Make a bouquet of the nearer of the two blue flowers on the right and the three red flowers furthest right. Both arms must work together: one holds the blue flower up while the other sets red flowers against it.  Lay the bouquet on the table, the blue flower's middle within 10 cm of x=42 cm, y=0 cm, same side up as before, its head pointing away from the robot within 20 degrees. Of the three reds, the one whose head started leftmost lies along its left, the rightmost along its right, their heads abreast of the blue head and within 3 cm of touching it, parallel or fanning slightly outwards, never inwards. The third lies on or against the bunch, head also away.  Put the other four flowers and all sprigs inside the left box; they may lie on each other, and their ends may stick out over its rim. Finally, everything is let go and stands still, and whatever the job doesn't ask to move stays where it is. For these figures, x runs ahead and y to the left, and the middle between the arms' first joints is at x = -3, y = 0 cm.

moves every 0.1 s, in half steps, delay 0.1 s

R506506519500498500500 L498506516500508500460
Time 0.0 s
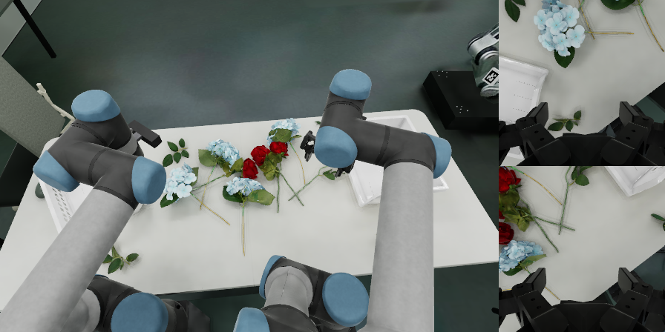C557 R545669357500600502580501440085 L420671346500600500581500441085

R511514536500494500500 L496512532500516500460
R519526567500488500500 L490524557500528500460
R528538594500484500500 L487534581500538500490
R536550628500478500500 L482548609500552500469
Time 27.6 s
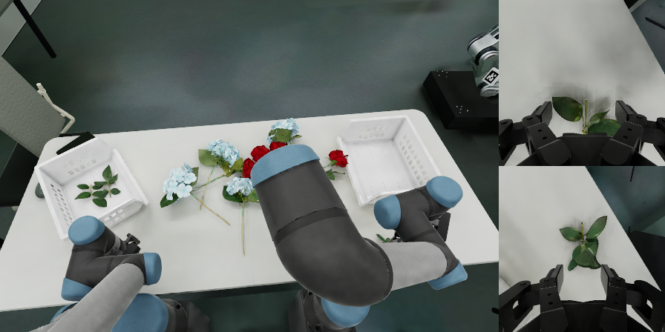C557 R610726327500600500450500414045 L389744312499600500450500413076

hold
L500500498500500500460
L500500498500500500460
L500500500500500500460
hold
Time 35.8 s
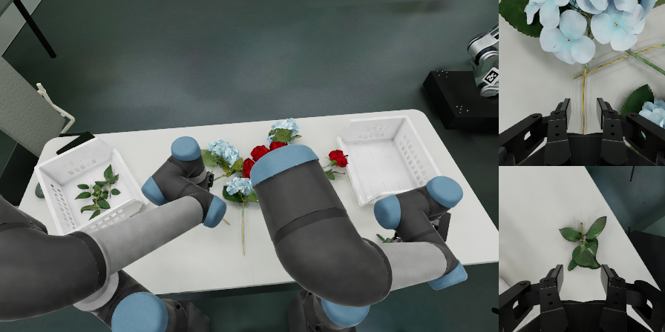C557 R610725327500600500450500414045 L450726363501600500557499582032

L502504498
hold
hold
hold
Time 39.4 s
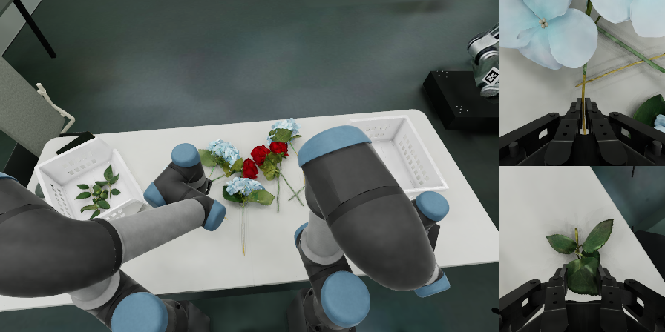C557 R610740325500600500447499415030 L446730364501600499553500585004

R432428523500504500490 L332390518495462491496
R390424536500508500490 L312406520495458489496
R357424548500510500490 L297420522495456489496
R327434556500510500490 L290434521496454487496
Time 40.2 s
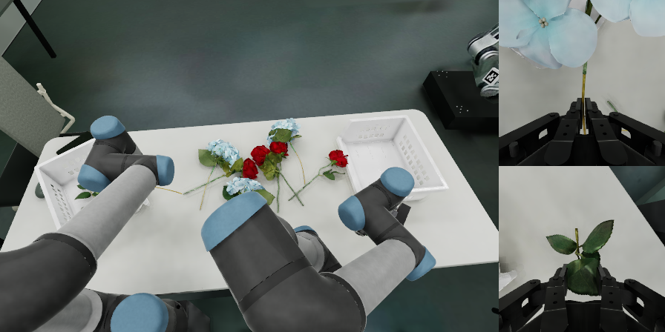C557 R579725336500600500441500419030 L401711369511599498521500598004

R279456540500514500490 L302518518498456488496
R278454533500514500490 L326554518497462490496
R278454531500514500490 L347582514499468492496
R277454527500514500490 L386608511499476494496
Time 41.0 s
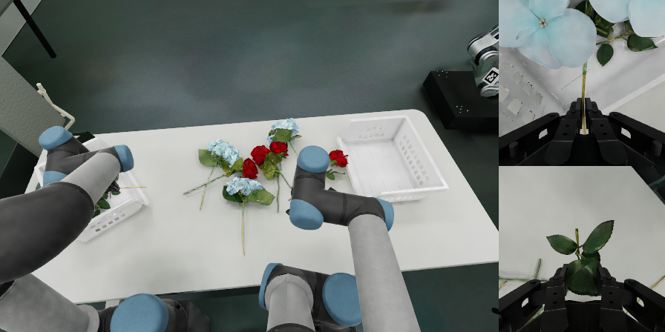C557 R526714345500600500432500427030 L369726373517598501497499600004

R273458521500512500490 L492556497
R278458519500512500490 L495534495
R280460520500514500490 L497522496
R298464516500512500490 L497514496
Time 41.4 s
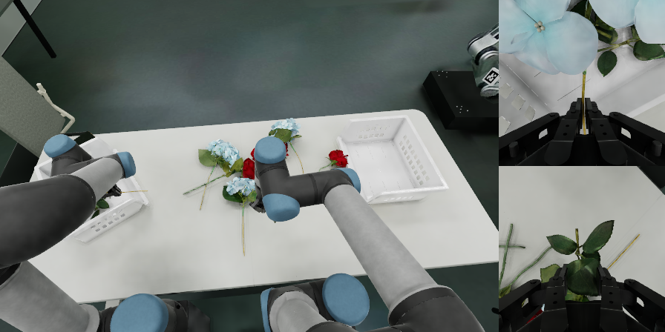C557 R500708348500600500428500431030 L368732373517598502497499600004

R315468514500512500490 L499510496
R347474510500508500490 L498506498
R376480508500508500490
R415486505
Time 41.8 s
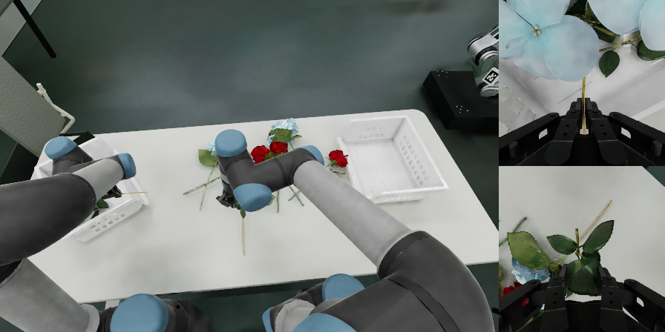C557 R479704350500600500425500434030 L368734372518598501496500600004

R447494503
R471498502
R486500500
R494502499
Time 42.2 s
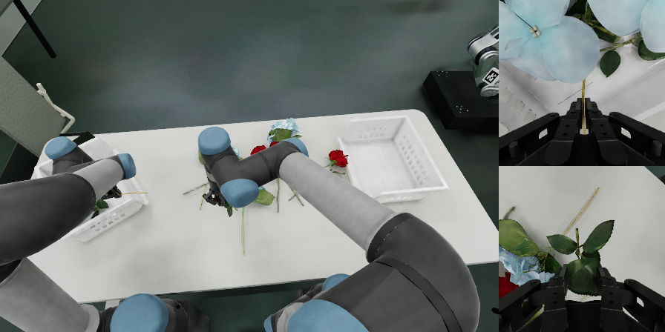C557 R473703350500600500424500435030 L368734372518598501496500600004

R496502499
hold
hold
hold
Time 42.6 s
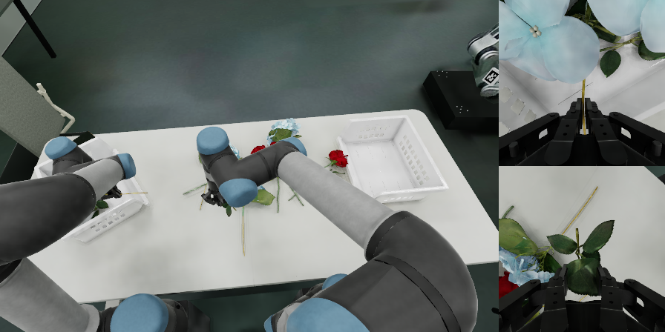C557 R472703350500600500424500436030 L368734372518598501496500600004

hold
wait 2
L500498500500500500526
L500498500500500500526
L500498500500500500526
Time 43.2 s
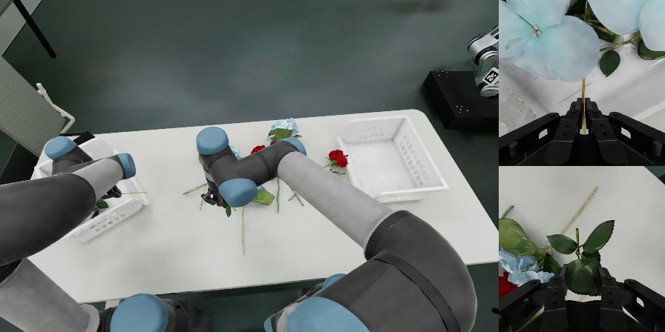C557 R472703350500600500424500435030 L368733372518598501496500600004

L502500500500500500526
L500480498500500500519
L501460496500502500505
R481500504500498500490 L502426486500508500500
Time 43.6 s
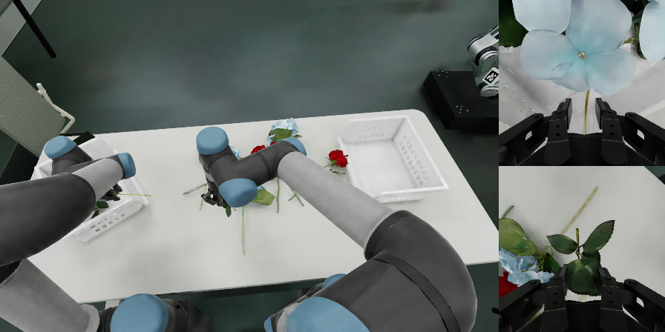C557 R472703350500600500424500435030 L368732372518598501496500600030

R463502505 L503398476500516502500
R430502511500496500490 L507374448499536504500
R401502515500494500490 L508360422499554506500
R366502523500492500490 L513364383501582508500
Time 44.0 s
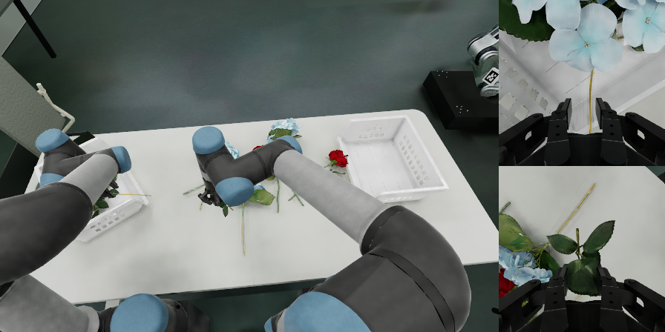C557 R467703351500600500424500435030 L368720369517599499505500600030

R337502527500490500490 L516372351503604510500
R315504530500488500490 L519394321504624513500
R298506532500488500490 L522414301506638513500
R290506533500488500490 L524432289508646513500
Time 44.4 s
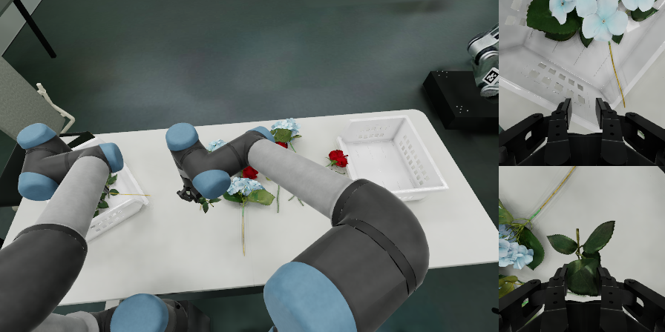C557 R448703354500600500427500431030 L370704351511599495547499588030

R284508532500488500490 L524444285511650511500
R282508532500488500490 L523456295511642509500
R282508532500488500490 L521462307511634508500
R282508532500488500490 L518470331509618505500
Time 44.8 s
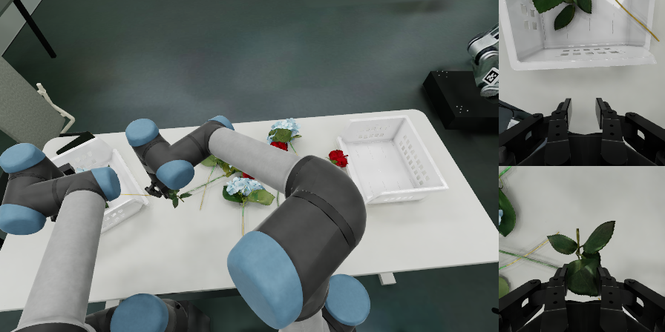C557 R422704359500600500431500428030 L373697326503600496589499545030

R282508532500488500490 L515474353507602505500
R286514531500488500490 L512482380506582503500
R290518529500488500490 L510486405506566503500
R301530528500488500490 L507492434504544501500
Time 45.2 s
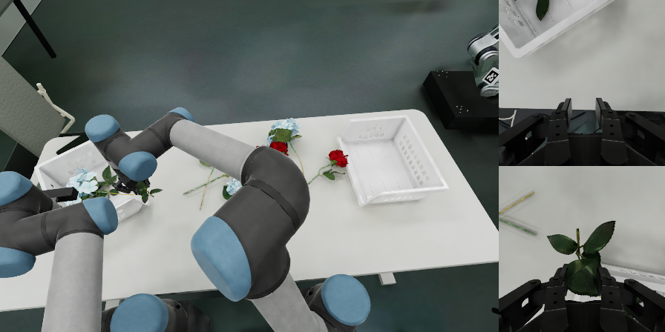C557 R396704363500600500435500424030 L375693309500600499600500506030

R307540525500488500490 L503498458502528500500
R323560523500490500490 L501500476500516500500
R338576521500490500490 L500502486498508500500
R371596515498492500490 L501504492
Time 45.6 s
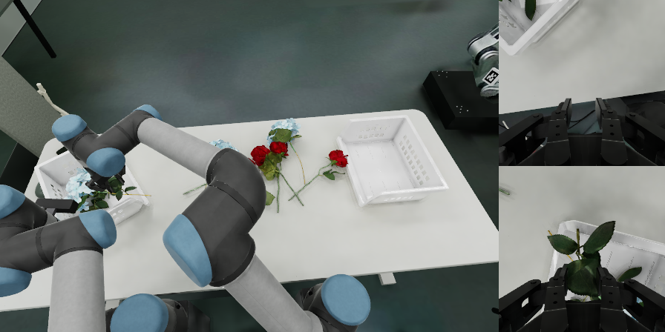C557 R374709367500600500438500421030 L376692305500600500600500494030

R398610511498494500490 L501504494
R432608507 L501504496
R459602503 L498504498
R476574501
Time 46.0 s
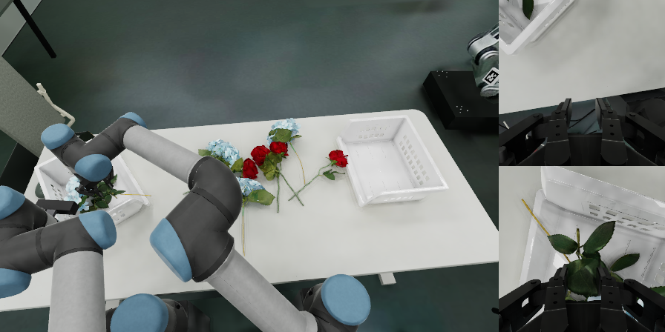C557 R363721369500600500440500420030 L376692304500600499600500493030

R488550498
R492530497
R496518497
R497512496
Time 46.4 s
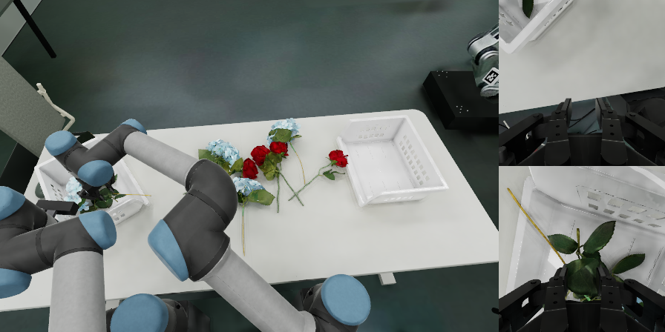C557 R361726369500600500440499420030 L376693304500600499600500493030

R499512496
R499510496
R500508498
R500504498
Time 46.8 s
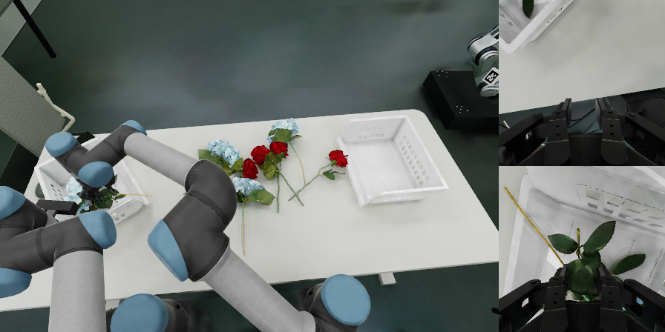C557 R361727368500600499440499420030 L376693304500600499600500493030

hold
hold
hold
hold
R500498500500500500524
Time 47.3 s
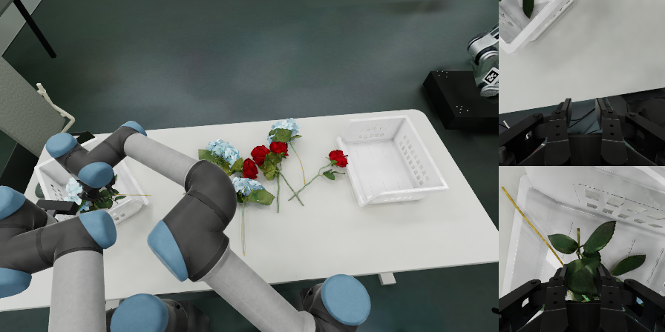C557 R361727368500600499440499420029 L376693304500600499600500493030

R500498500500500500524
R500498500500500500524
R500498500500500500524
R504478503500498500524
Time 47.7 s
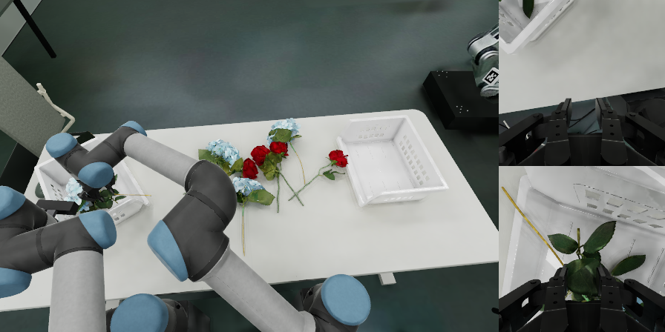C557 R361727368500600499440499420045 L376693304500600499600500493030

R506458503502496500509
R529430510502488500500
R550404517502480500500
R593398528502464500500
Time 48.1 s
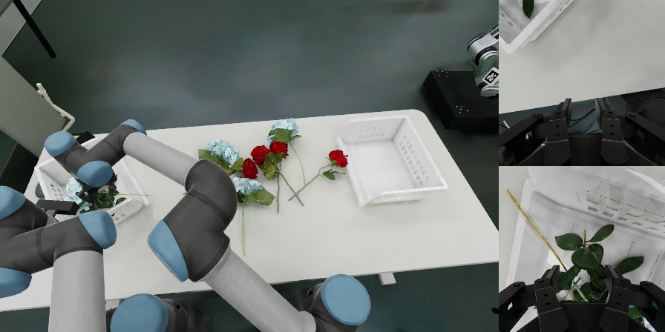C557 R363723368501600499443500418053 L376693304500600499600500493030

R632400537502448500500
R669418546500434502500 L514502514502504500500
R695434554500424502500 L526504530502510500500
R710454558500418502500 L549510555502518500500
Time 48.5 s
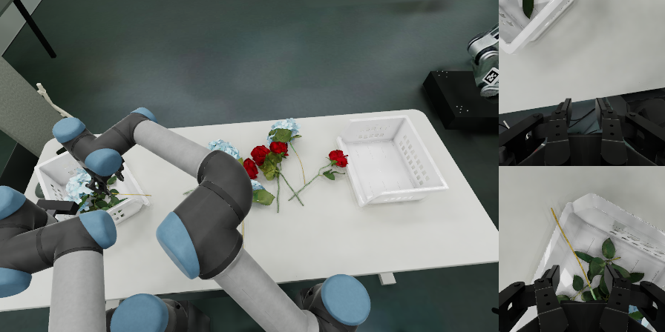C557 R379713372501600499462499407053 L376693305500600499600500492030

R720468559502414502500 L569516576500526500500
R724480560502412502500 L596522601500536500500
R726486558502412502500 L615526622500544500500
R728488558502412502500 L633530638500550500500
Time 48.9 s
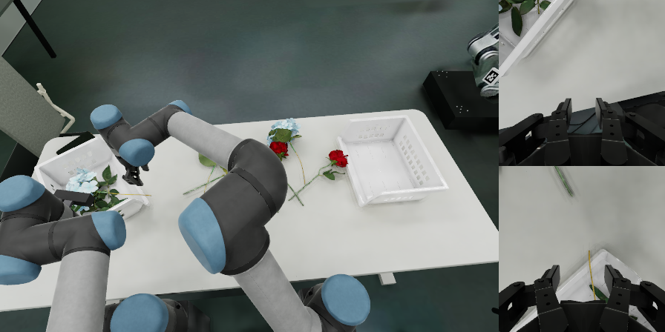C557 R405710379501600499498499400053 L385694315500600500598500481030

R728490558502412502500 L644534650500554500500
R728490558502410500500 L651536657500556500500
R728490558502410500500 L655536659498558500500
R728492558502410500500 L656536664500558500500
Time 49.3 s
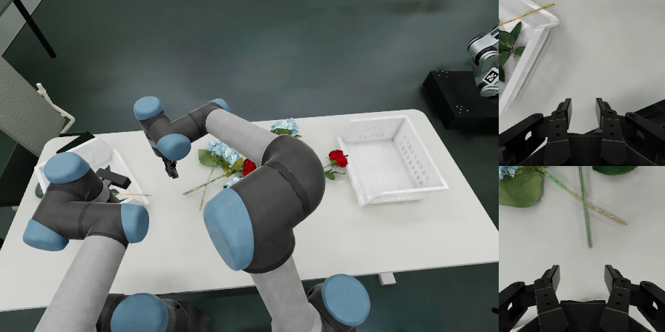C557 R432710386500600499534499406053 L401698333500600500591500459030

R728492558502410500500 L658536664500560500500
R730492560502412502500 L658536666500560500500
R730492560502412502500 L658536666500560500500
R730492558502412502500 L658536666500560500500
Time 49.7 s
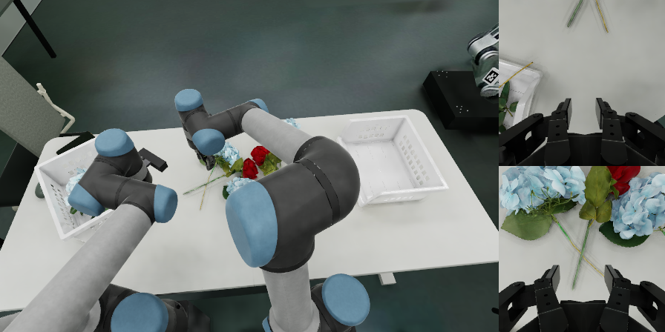C557 R459709393500600499566499425053 L420702353500600500579500438030

R728492558502412500500 L658536666500560500500
R728492558502410500500 L658538666500560500500
R728492558502410500500 L658538666500560500500
R728494558502410500500 L652546661500558500500
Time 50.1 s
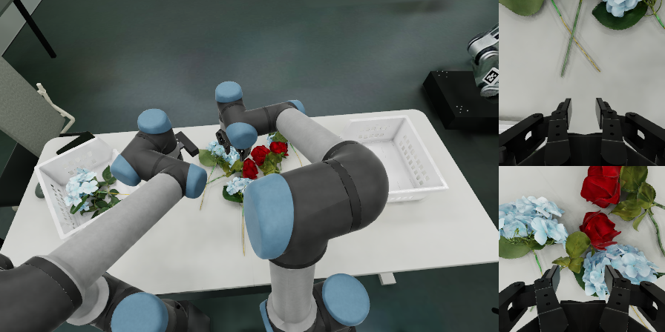C557 R486709400500600499589500455053 L438706373500600500561500421030

R728494558502410500500 L647552654500556500500
R731494556502412500500 L621574627500546500500
R731492556502412500500 L596594599500536500500
R723498555502414500500 L564600567500524500500
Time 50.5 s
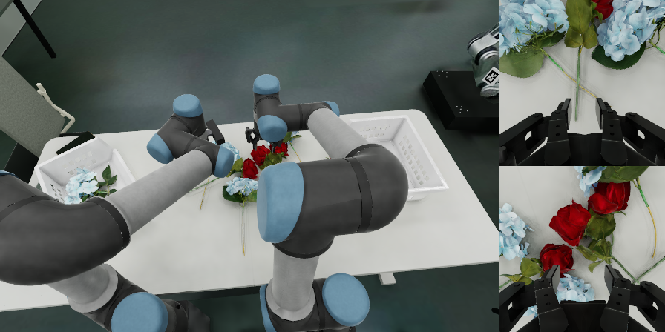C557 R513709407500600499600500491053 L454712390500600500543500410030

R715506552502416500500 L541598540500514500500
R680536544502432500500 L523574521500508500500
R645564535502444500500 L513550510
R600578525502464500500 L506530503
